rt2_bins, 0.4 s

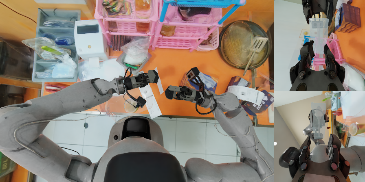R 353 -127 334, 22 97 -4, -18 0 -98, 59. L 407 -68 325, 26 -96 -4, -17 0 -98, 31. Camera 285 13 931, 10 0 -100, 4 -100 0

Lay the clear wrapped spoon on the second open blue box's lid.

0 132 145 129 127 127 128 128 128 128 128 128 128 128 203
